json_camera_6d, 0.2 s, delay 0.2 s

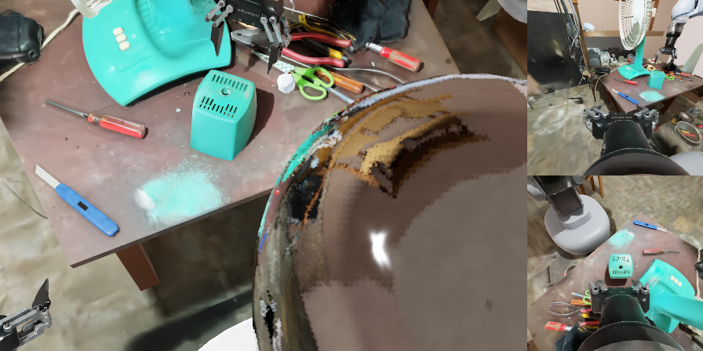R -31 -175 1012, -13 65 75, -93 -34 13, 83. L -332 135 851, 0 -52 86, 100 -1 -1, 103. Camera 951, 0 -42 -91
{"right": {"position": [-0.031, -0.175, 1.012], "rotation": [-0.340, 0.677, -0.653, -0.931, -0.342, 0.130], "gripper": 0.083}, "left": {"position": [-0.332, 0.135, 0.851], "rotation": [-0.017, -0.855, -0.518, 1.000, -0.014, -0.009], "gripper": 0.103}}

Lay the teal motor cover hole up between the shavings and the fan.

{"right": {"position": [-0.048, -0.155, 0.992], "rotation": [-0.378, 0.687, -0.621, -0.919, -0.361, 0.160], "gripper": 0.096}, "left": {"position": [-0.332, 0.135, 0.851], "rotation": [-0.017, -0.855, -0.518, 1.000, -0.014, -0.009], "gripper": 0.103}}
